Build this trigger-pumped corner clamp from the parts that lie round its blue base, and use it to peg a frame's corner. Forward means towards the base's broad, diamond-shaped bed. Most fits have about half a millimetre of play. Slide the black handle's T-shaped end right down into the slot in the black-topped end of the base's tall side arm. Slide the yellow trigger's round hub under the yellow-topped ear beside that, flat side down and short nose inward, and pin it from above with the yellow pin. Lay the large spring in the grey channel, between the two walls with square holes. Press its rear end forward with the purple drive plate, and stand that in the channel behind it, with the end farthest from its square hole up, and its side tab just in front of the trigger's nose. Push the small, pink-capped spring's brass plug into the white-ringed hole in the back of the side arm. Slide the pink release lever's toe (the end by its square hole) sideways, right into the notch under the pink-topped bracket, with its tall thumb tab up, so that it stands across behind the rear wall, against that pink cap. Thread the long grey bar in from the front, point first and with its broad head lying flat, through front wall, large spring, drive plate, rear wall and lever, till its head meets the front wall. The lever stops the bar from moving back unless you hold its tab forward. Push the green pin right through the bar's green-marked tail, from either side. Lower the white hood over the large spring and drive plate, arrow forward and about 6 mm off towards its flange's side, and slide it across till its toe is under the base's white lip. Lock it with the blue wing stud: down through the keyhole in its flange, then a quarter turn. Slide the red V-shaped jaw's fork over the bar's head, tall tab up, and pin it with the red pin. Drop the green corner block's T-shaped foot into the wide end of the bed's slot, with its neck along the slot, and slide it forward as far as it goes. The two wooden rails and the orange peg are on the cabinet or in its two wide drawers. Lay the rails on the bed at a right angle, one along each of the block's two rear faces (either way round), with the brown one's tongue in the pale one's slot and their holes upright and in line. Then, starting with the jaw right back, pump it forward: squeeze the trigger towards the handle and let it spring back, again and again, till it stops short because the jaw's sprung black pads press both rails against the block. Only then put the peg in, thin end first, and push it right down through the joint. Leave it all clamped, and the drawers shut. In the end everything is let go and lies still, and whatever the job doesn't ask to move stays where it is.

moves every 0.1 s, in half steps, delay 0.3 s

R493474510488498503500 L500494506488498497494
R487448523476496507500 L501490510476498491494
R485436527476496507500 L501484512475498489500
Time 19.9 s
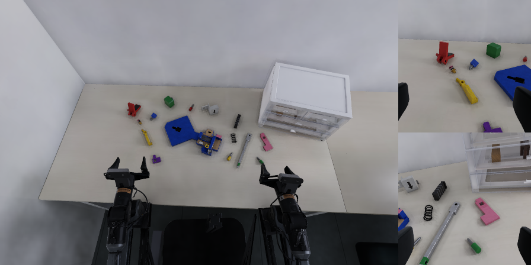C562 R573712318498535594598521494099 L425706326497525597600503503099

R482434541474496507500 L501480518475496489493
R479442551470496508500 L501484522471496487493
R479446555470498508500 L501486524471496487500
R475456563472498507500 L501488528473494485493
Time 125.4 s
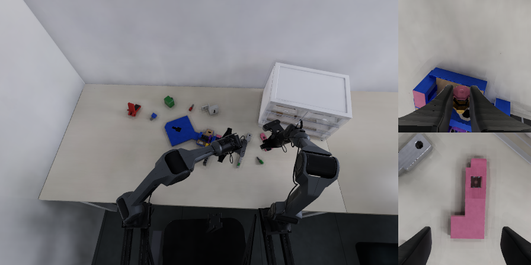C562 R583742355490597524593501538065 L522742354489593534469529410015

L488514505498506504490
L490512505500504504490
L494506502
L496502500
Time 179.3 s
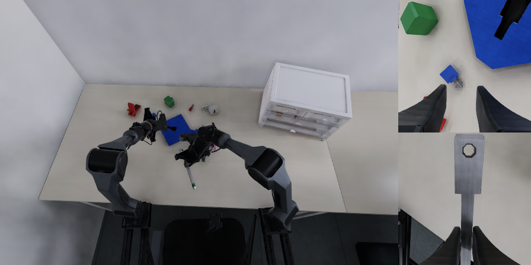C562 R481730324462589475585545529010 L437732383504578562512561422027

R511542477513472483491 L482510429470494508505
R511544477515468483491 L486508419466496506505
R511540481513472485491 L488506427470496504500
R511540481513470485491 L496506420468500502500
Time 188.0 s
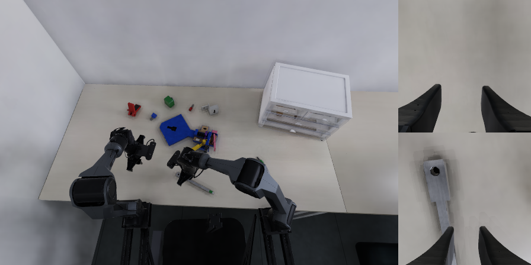C562 R485744318502600500557499582022 L428731333506600500477501403037

R505460566508534510500
R510458572508538510500
R507462558508530508500
R511460564508532510500
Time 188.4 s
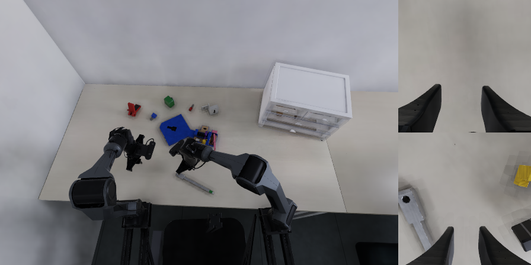C562 R486740329499600504572498569022 L428730334507600500478502403037

R516458569508536510500
R511462558508530510500
R517460563508534510500
R522458569508536510500
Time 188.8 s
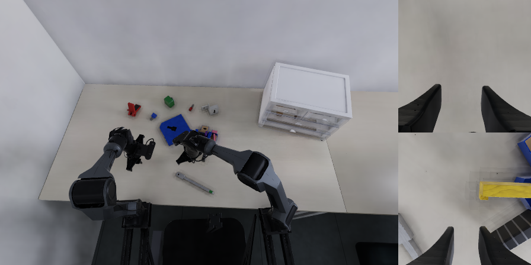C562 R487737337497600508581498558022 L428730334507600500478502403037

R517460559508530510500
R523458563508532510500
R527456567508536510500
R523460557508530510500
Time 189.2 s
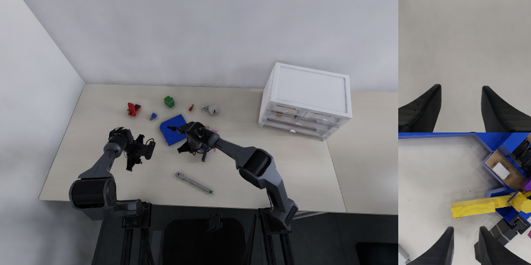C562 R490732348494599513591500541022 L428730334507600500478502403037

R529460561508534510500
R533460564508536510500
R527462555508530508500
R537474556506534506500
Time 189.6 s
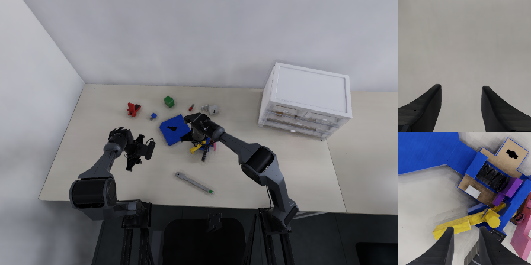C562 R494728357493598518597503525022 L428730334507600500478502403037

R547488558504538504500
R557512557498542502512
R561528553496540498511
R552530541494534496505
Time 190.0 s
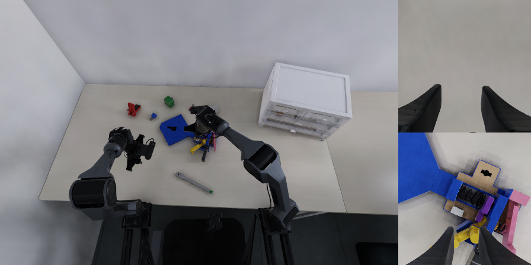C562 R499725365493597523600506508022 L428730334507600500478502403037

R542528530496526496510
R533522522496522498510
R527516519498518498505
R525512515498516498500
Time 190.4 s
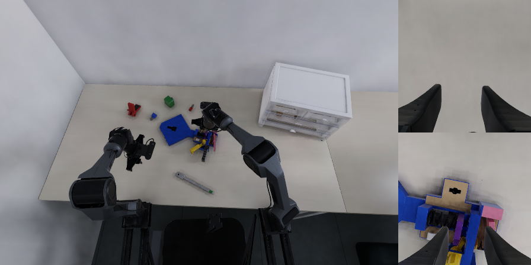C562 R507730372499598521599504488035 L428730334507600500478502403037

R521508515498512498500
R519504513498510498500
R517504513500510500500
R517504511500510500500
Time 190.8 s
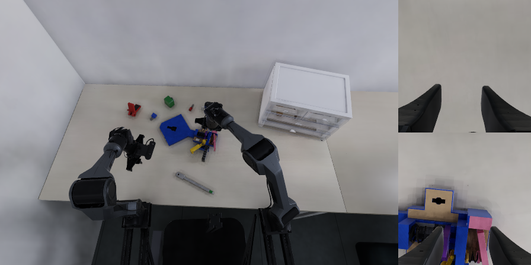C562 R511734374502598519598502480042 L428730334507600500478502403037

R515504511500510500500
R514504509498510498500
R512500507500508498500
R508496508
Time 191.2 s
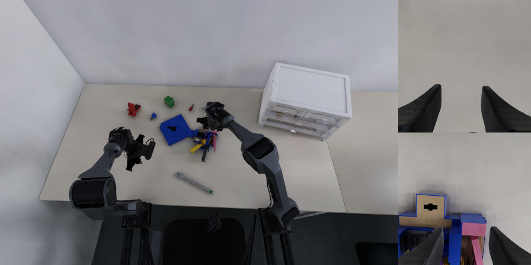C562 R513736375503598517597501476042 L428730334507600500478502403037

R506492508
R504490508
R504490506
R504490506
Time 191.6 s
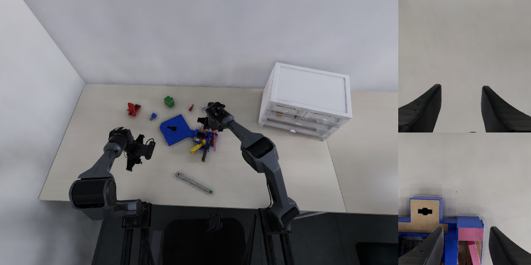C562 R515738376505599517597500474042 L428730334507600500478502403037

R504492506
R502492506
R500494504
R500496500
hold
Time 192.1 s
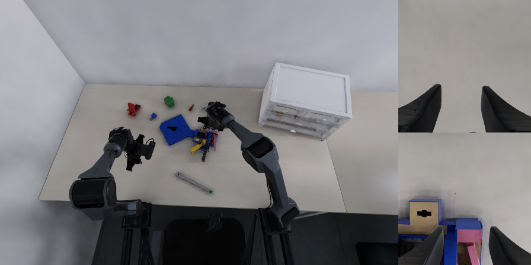C562 R515738376505598517596500473042 L428730334507600500478502403037

hold
R500510500
R502520500
R502518500
R502524498
R500528500498500502500
R500532500
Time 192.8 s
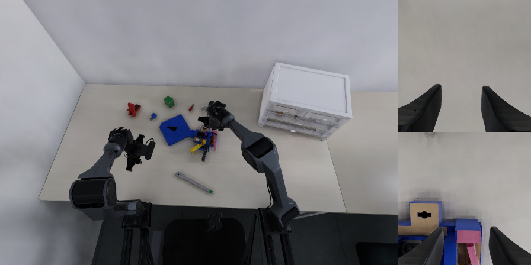C562 R515737376505598517596500472042 L428730334507600500478502403037

R500532500
R498532500
R498532498
R498528498
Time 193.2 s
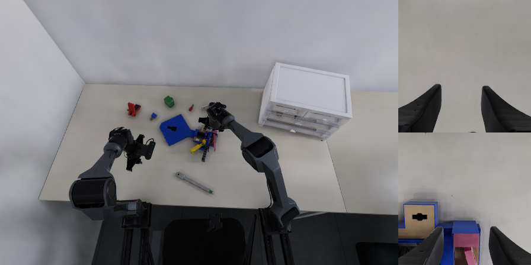C562 R516740376505598517596499472042 L428730334507600500478502403037

R498522498
R498516500
R498514500
R498512500
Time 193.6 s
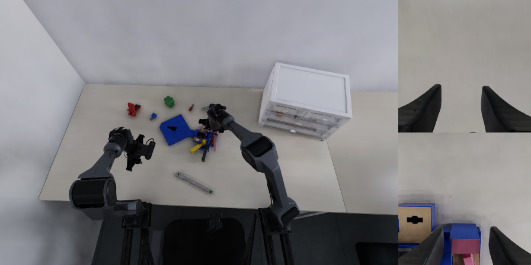C562 R516743376505599516596499472042 L428730334507600500478502403037

R498510498
R498508498
R498504498
hold
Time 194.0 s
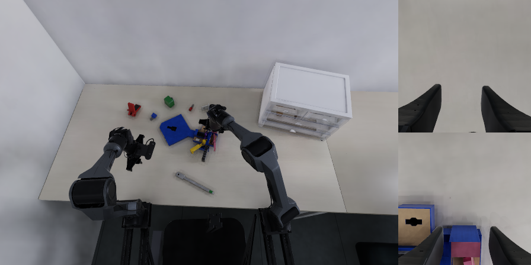C562 R516744376505599516596500472042 L428730334507600500478502403037

hold
hold
R500500500500502500471
R500500500500502500471
R500500500500502500484
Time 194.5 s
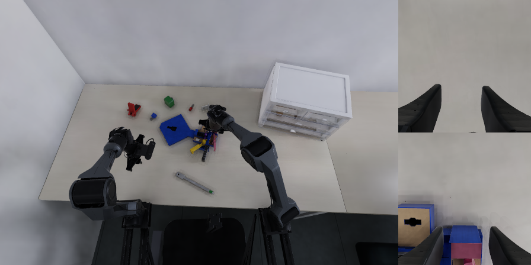C562 R516744376505599516596500472042 L428730334507600500478502403037

R502500500500500500485
R500500500500500500485
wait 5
R506500494
R509500488
R513500483
R517498479
R519498475
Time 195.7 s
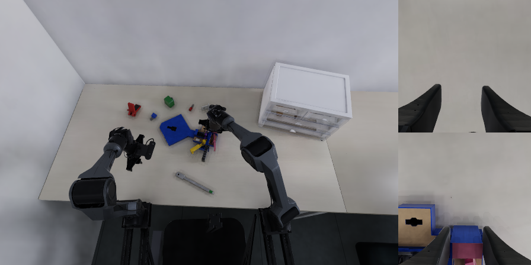C562 R516744376504598517596501472029 L428730334507600500478502403037

R525498471494500496490
R528498467492500494490
R532498460490500495490
R536498456490500493490
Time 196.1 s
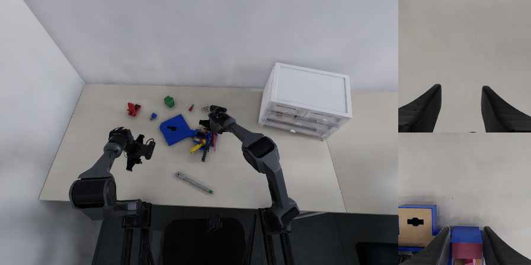C562 R516744376501598521596505472030 L428730334507600500478502403037

R538498452488500491490
R540498452485500489490
R542498450483500487490
R543498448483498487490
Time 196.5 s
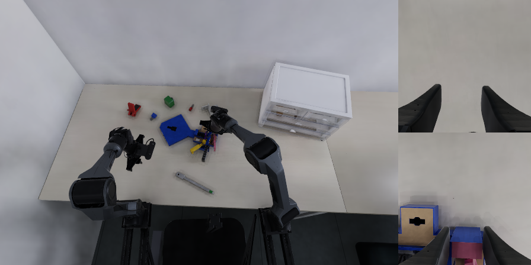C562 R516744376499597524596508472030 L428730334507600500478502403037

R545498448483498487490
R544498452481498485490
R540496454481496485490
R540498456481496485490
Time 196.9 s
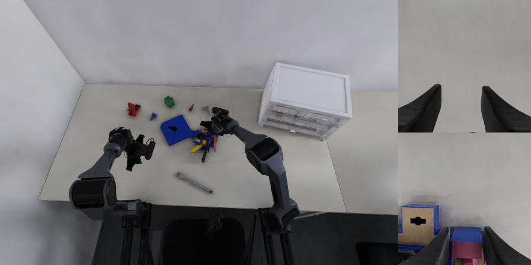C562 R516744375497597525595510470030 L428730334507600500478502403037

R540498456481496483490
R540498456481496483490
R540498456481496485490
R540498456481496485490
R540498456481496483490
R546498452481498483490
R549496447481500485490
R553498441481502485490
R555496441481504485490
R555496443481504485490
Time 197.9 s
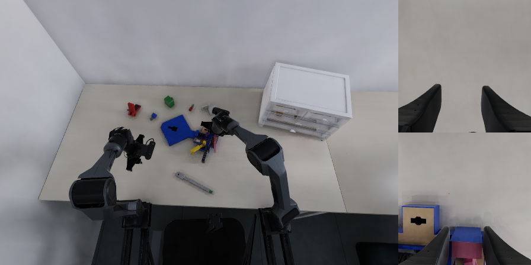C562 R517744374497597525595511469030 L428730334507600500478502403037

R557496443481504483490
R555496449483502483490
R555496449483502483490
R557496449483504483490
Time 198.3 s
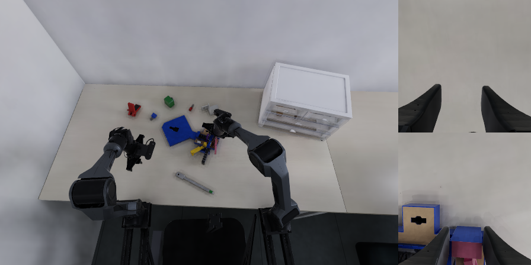C562 R518744371497597525593511466030 L428730334507600500478502403037

R556496451483502483490
R554496455483500483490
R552496459483498481490
R550496461483498481490
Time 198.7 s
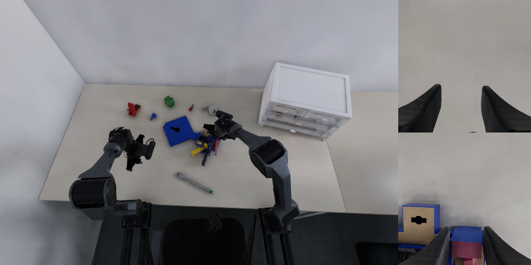C562 R519744369497597524592512463031 L428730334507600500478502403037

R550496461483498481490
R550496461483498481490
R550496461483498481490
R550496461483498481490
R550496461483498481490
R541496470483498481490
R533496478483498481490
R533496478483498481490
R525496485485498483490
R520496491487498485490
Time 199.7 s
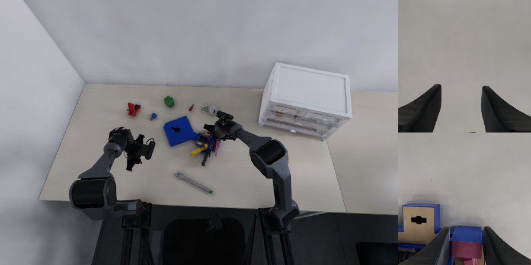C562 R520744368497597524592512462030 L428730334507600500478502403037

R516498495489498487490
R516498495491498488490
R512498497494498490490
R508498502496498492490
